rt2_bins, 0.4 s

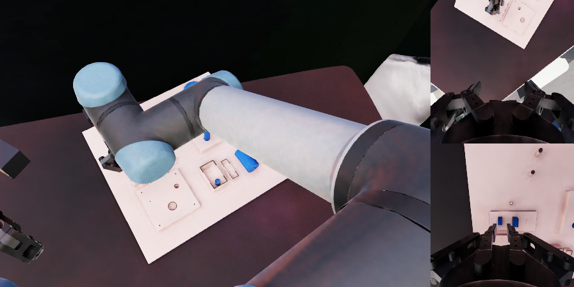R 511 96 65, 0 0 -100, 32 -95 0, 22. L 328 248 289, -3 0 -100, -68 -74 2, 85. Camera 154 2 753, 47 -11 -88, -23 -97 0

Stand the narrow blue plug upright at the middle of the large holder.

0 128 128 126 128 128 128 189 128 128 128 128 128 128 0
